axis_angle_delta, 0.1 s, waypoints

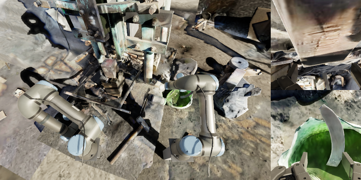R 700 -619 257, 4 -48 -88, -100 0 -4, 60. L 469 549 326, 73 -7 -68, 21 97 12, 88. Camera -125 -23 1502, 55 1 -84, 1 -100 -1

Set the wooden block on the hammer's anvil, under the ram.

right position: 0.0 0.0 0.1; rotation: 0.44 -0.48 -0.76 0.3; gripper: 6.0
left position: 0.0 0.2 -0.8; rotation: 0.08 -0.52 0.85 0.1; gripper: 8.7
